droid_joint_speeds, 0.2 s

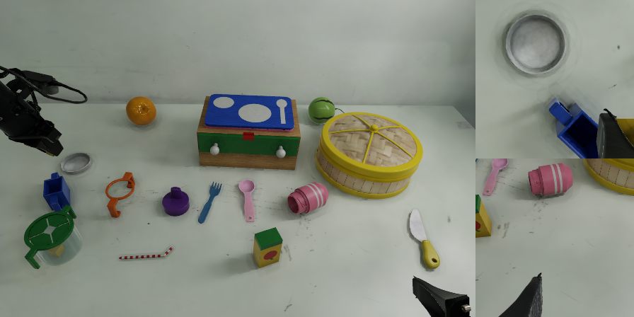R joints 27 24 -15 -19 32 24, 185 -251 169, 80 20 -57, 23 -97 -1, 100. L joints 16 118 -103 -15 65 44, 474 372 130, 29 -15 -94, -42 -91 2, 18. Camera 12 19 520, 74 -1 -67, -1 -100 1

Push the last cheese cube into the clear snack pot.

[0.00, 0.00, 0.00, 0.00, 0.00, 0.00, 0.00, -0.15, -0.44, 0.63, 0.37, 0.08, -0.52, 0.85]
